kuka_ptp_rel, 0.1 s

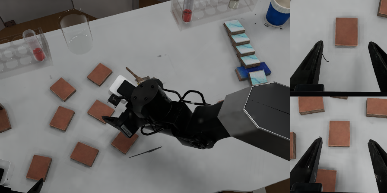R joints 45 132 -64 -33 -4 4, 386 41 68, 63 52 -58, 64 -77 0, 63. L joints 0 102 -9 -45 -20 21, 288 275 62, 63 -35 -69, -48 -87 0, 65. Camera 78 73 741, 42 -14 -90, -32 -95 0

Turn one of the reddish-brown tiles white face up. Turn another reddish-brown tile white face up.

R: PTP_REL {A1 0.26, A2 0.34, A3 -0.33, A4 0.27, A5 -0.22, A6 0.18}
R: GRIP(63.0)
L: PTP_REL {A1 0.02, A2 0.35, A3 0.40, A4 -0.71, A5 -0.03, A6 0.03}
L: GRIP(63.2)
